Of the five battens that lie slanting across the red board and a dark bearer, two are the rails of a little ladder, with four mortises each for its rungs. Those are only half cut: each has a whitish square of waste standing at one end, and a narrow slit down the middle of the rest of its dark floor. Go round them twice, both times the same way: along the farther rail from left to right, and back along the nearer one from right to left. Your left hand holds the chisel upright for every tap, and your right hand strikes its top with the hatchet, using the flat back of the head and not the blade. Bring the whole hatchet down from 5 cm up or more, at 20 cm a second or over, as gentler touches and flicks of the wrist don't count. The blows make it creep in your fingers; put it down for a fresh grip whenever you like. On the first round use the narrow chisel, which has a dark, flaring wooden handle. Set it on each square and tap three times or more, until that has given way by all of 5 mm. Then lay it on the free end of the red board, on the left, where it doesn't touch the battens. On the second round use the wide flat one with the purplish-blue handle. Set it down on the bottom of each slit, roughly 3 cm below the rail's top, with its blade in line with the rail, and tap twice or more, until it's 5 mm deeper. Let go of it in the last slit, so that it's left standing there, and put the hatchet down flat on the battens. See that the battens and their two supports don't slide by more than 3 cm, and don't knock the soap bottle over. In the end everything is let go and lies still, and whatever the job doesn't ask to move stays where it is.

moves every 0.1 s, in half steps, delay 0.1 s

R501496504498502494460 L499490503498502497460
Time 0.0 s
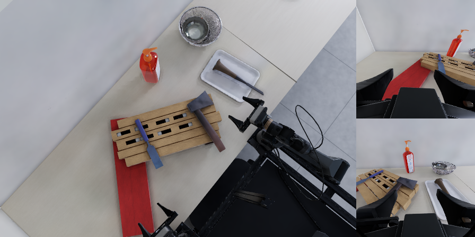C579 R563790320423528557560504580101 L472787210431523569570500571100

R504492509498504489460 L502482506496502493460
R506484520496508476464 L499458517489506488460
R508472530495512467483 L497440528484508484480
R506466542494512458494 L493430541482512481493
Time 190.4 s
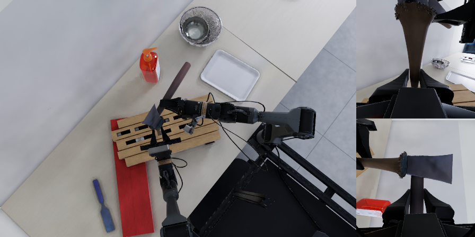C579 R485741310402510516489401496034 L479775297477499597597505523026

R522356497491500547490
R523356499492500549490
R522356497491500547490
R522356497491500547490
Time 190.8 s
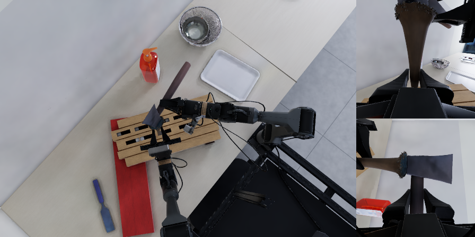C579 R485741310402511516489401496034 L479775297477499597597505523026

R522356497493500548490
R523356494493500548490
R521362488493498548490
R519366485495496547490
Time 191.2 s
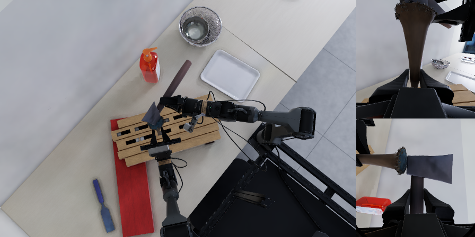C579 R486740312402511518488401497034 L479775297477498597597505523026

R520368484495496547490
R520370484495496547490
R519372482495496547490
R519372482495496547490
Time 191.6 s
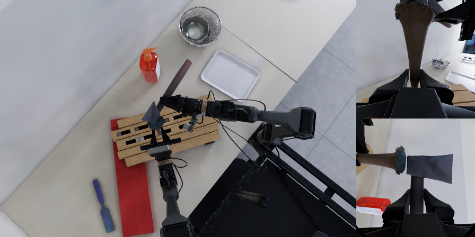C579 R485739312402511518489401497034 L479775297477498597597505523026

R520380484496496544490
R517398486498496537490
R512428489500498529490
R504462492502498518490
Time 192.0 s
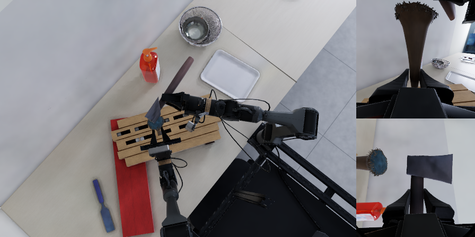C579 R487726311402497518503400500034 L479775297477498597597505523026

R498490497503498508490
R496504501
R496510501
R496512501
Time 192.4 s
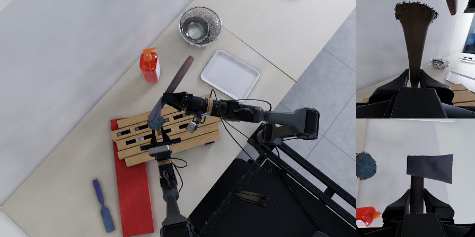C579 R488721310402491516509400500034 L479775297477498597597505523026

R497510502
R497510502
R497508502
R498504501
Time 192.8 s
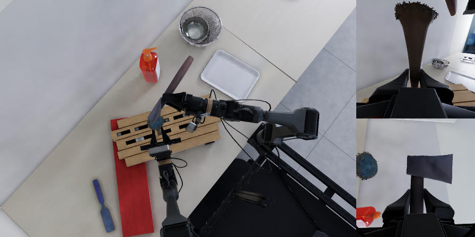C579 R487722310402491516509400499034 L479775297477499597597505523026

hold
hold
hold
R492554503498502489490
R483654504495500467490
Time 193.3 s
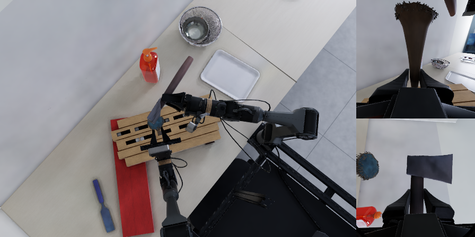C579 R487723310402492516508400499034 L479775297477499597597505523026

R485700503493500457490
R487664502492500462490
R493594500496500476490
R497544499504500485490
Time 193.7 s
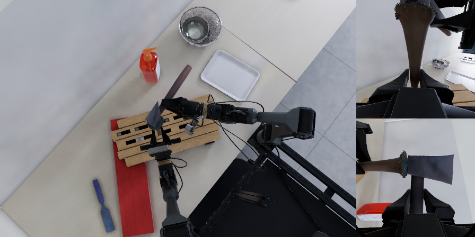C579 R486743310402505517496400506034 L479775297477499597597505523026

R496544498507498486490
R496544498506498484490
R496544498504500485490
R497542499503500486490
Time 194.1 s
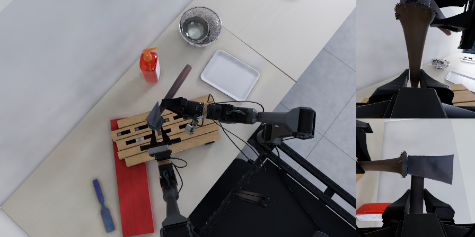C579 R486743310401504517497400504034 L479775297477499597597505523026

R497542499503500486490
R497540499503500486490
R499538498503500486490
R498536501501500487490
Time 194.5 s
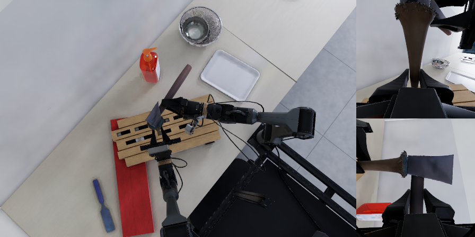C579 R486743310402504517497400504034 L479775297477499597597505523026

R498534501502500489490
R500532500502500489490
R499530498502500489490
R499530498502500489490
R500528500502500489490
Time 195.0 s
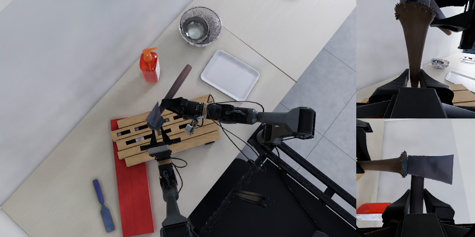C579 R486743310402504517497400504034 L479775297477499597597505523026

R500526500501500490490
R500526500501500490490
R500522500502500492490
R500522500502500492490
R500520500502500492490
R500520500503498493490
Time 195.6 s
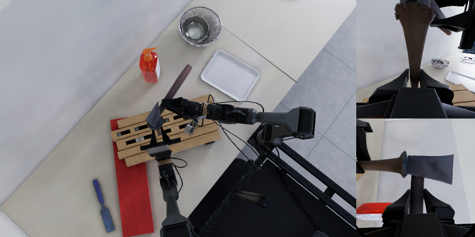C579 R486743310402504517497400504034 L479775297477499597597505523026

R500518500501498494490
R499518498501498494490
R499516498
R499516498
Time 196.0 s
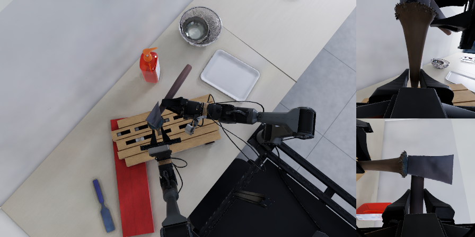C579 R486743311402504517497400504034 L479775297477499597597505523026

R499516498
R498516501
R498514501
R499514498
R499516498
R499516498
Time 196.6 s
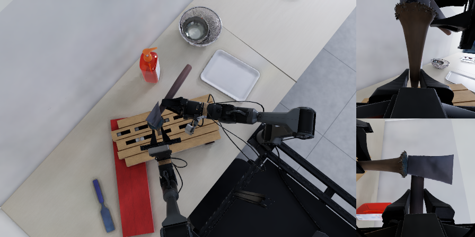C579 R487743311401504517496400504034 L479775297477499597597505523026

R498514501
R498514501
R498514501
R500486500503500501490
R500456500503500508490
R503412501504500517490
R507368500506500527490
R512346497506500534490
R513358498503500537490
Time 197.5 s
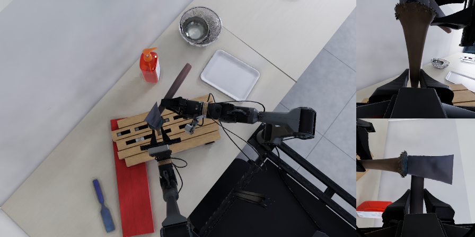C579 R486742310402509517491400501034 L479775297477499597597505523026

R519336497500500546490
R521338498496500548490
R521342498495500549490
R521344498494500552490
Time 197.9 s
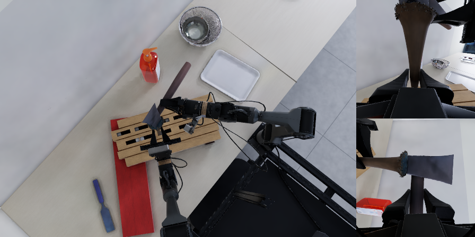C579 R486741310402512516487401497034 L479775297477499597597505523026

R521344498494500552490
R521344498494500552490
R521344498492500553490
R521350498491500552490
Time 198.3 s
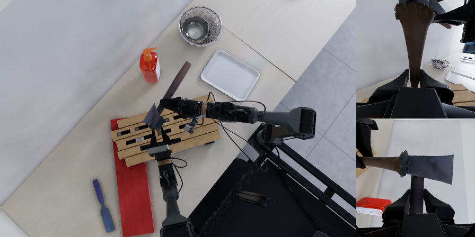C579 R486741310402512516487401496034 L479775297477499597597505523026

R521356498493500550490
R519362497495500549490
R518374498497500545490
R515400497497498538490
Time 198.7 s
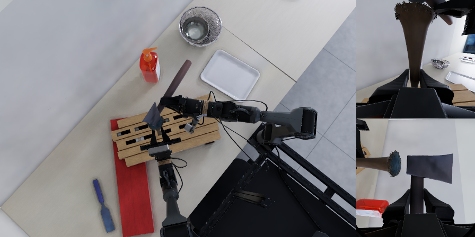C579 R486734310402507517493400499034 L479775297477499597597505523026

R509432499500498529490
R503464498502500518490
R500486500504500509490
hold
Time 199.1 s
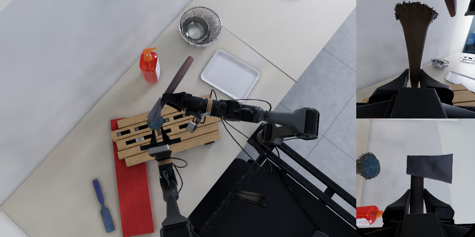C579 R488723310402493517507400500034 L479775297477499597597505523026

R496502498
R497506499
R496510501
R496510501
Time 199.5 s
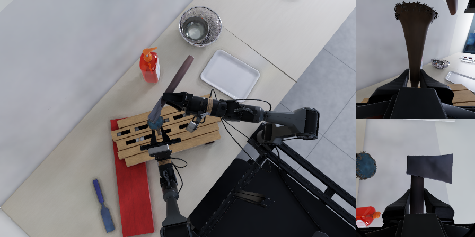C579 R488722310402491517509400500034 L479775297477499597597505523026

R497508499
R497506499
hold
hold
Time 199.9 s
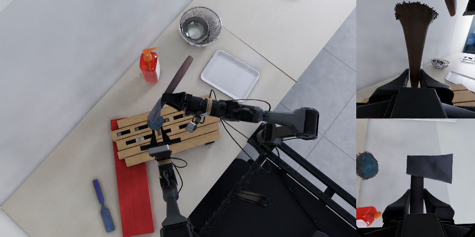C579 R487723310402492517508400500034 L479775297477499597597505523026

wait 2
R491554501499500488490
R484654501495500467490
R484700501493500457490
R487662502494500463490
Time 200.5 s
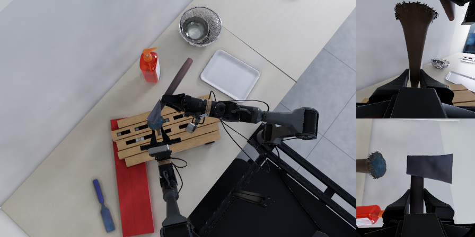C579 R487732310401497517503400500034 L479775297477499597597505523026

R493594500496500476490
R499542498504500485490
R498542497507498486490
R499544498504498485490
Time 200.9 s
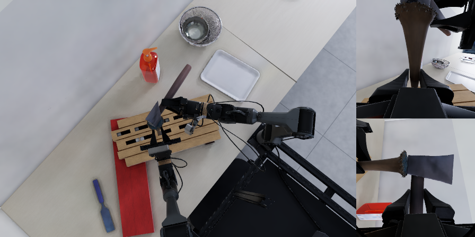C579 R486743311402505517496400505034 L479775297477499597597505523026

R499544498504500485490
R498542497503500486490
R499540498503500486490
R499538498503500486490
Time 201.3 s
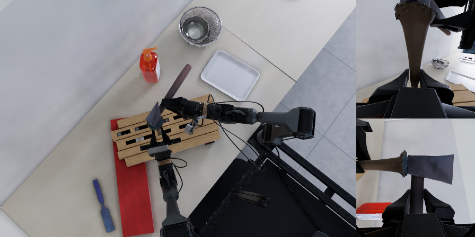C579 R486743311402504517496400504034 L479775297477499597597505523026

R499536498503498486490
R499536498504498488490
R499534498502500489490
R500532500502500489490
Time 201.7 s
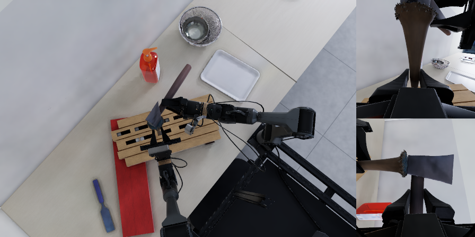C579 R486743311402504517496400504034 L479775297477499597597505523026

R499530498502500489490
R497530499502500489490
R497528499502500489490
R497526499502500492490
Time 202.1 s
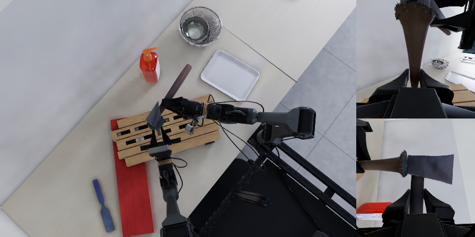C579 R487743311402504517497400504034 L479775297477499597597505523026

R497524499502498492490
R498522501502498492490
R500520500500500493490
R499520498500500493490
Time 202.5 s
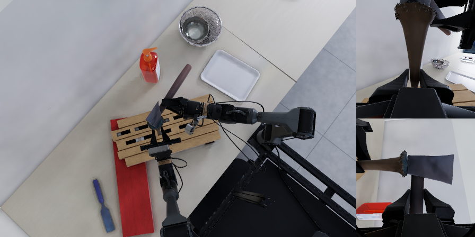C579 R487743311402504517496400504034 L479775297477499597597505523026

R499520498503500493490
R500518500501500494490
R500518500501500494490
R500516500501500494490
R500516500
R499516498
R498514501
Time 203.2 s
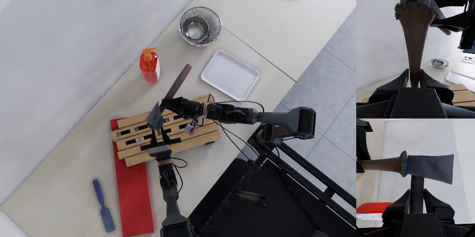C579 R487743311402504517496400504034 L479775297477499597597505523026

R500512500
R499514498
R500514500
R500514500
R498514501
R498512501
R498512501
R500514500
R500496500502500499490
R499478498502500503490
R500450500504500509490 L500498500
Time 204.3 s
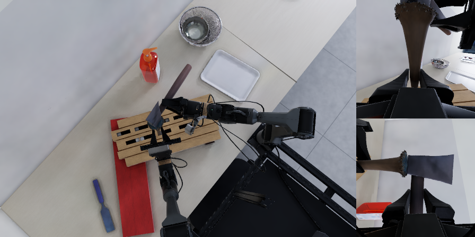C579 R487743311402504517496400503034 L479775297477499597597505523026

R502422499503500515490
R504398499503500522490
R509374499503500529490 L502492499503500501490
R513350498503500537490 L502486499506500501490
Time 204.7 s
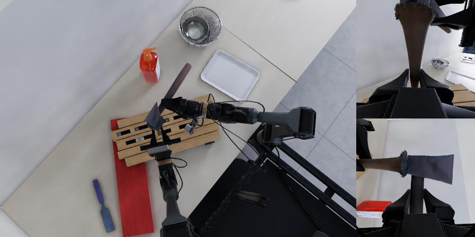C579 R486742311402508517492400501034 L479775297477499597597505523026

R513356498500500539490 L502486499
R518330498498500547490 L502482499507500500490
R518334498496500551490 L502482499507500500490
R519338499496500551490 L502482499507500500490
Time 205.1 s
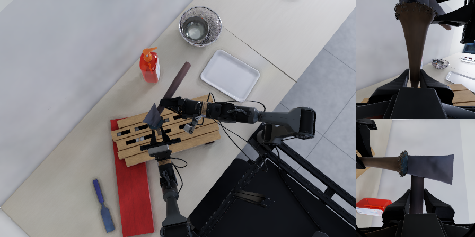C579 R486741310402512517488401497034 L479775297477499597597504523026

R521338498492500553490 L502482499506500501490
R521340498492500553490 L502482499507500503490
R521340498491500554490 L502484499506500501490
R521340498491500554490 L502484499506500501490
